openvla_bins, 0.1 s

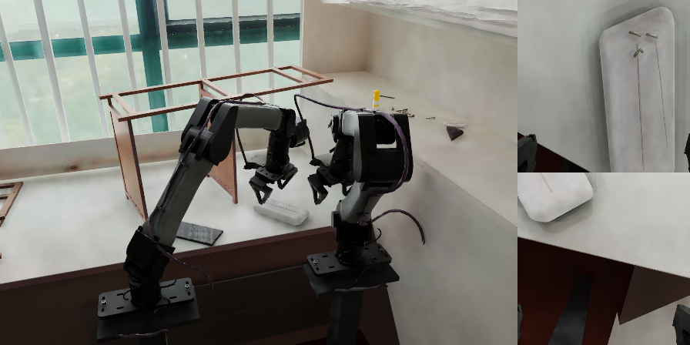R 197 64 1161, -12 75 65, 88 -22 42, 89. L 37 58 1230, -10 80 59, 61 -42 67, 90. Camera 728, 0 -88 -48

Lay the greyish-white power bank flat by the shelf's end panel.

128 128 128 128 128 128 255 133 128 132 127 128 125 255
